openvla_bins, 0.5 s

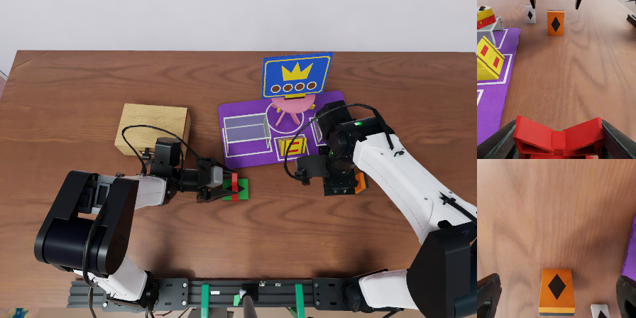R 239 45 720, 15 34 93, -2 -94 34, 78. L -15 62 734, 96 8 25, 2 94 -35, 50. Camera 793, 1 -35 -94

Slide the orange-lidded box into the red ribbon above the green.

154 126 128 128 164 116 209 128 128 128 128 128 128 22
